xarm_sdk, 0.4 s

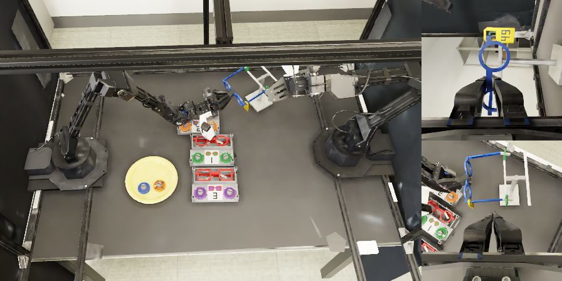R 119 -203 249, 58 33 -74, 49 -87 0, 0. L 183 -80 146, 30 -93 19, 11 -17 -98, 7. Camera -628 38 1175, 52 -3 -86, -5 -100 0
right.set_servo_cartesian([119.0, -203.5, 248.7, -179.8, -42.0, 29.1])
right.set_gripper_position(0)
left.set_servo_cartesian([183.1, -80.0, 145.8, -78.8, 3.1, -161.3])
left.set_gripper_position(94)

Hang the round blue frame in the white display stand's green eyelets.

right.set_servo_cartesian([118.8, -203.5, 248.9, -179.7, -42.0, 29.1])
left.set_servo_cartesian([195.3, -99.7, 143.0, -78.0, 3.1, -161.2])
left.set_gripper_position(0)
